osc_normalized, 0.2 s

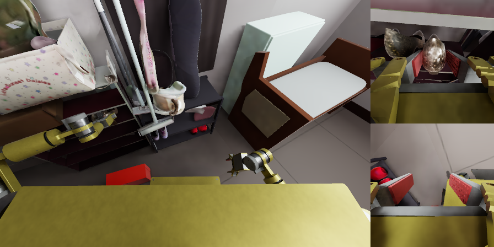R 298 -298 -288, 13 16 -98, -99 3 -13, 71. L 559 498 -60, 74 32 -59, 43 -90 5, 46. Base. Camera 63 -2 596, 55 0 -83, -1 -100 0

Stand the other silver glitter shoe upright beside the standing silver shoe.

[0.000, 0.000, 0.000, 0.000, 0.000, 0.000, -0.73, 0.035, 0.013, 0.025, 0.035, 0.006, -0.024, 1.00, 0.000, 0.000, -0.003]
